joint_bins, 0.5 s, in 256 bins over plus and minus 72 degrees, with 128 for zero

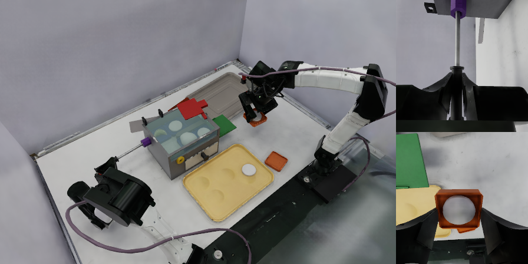R joints 23 82 68 -52 11 25, 287 -207 158, 44 -2 -90, -9 -100 -2, 72. L joints 24 125 53 56 83 102, 458 335 108, 52 -86 -3, -8 -1 -100, 18. Camera -154 415 903, 52 -39 -76, -61 -80 0

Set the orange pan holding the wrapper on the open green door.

134 149 150 126 132 135 158 128 128 128 128 128 128 1
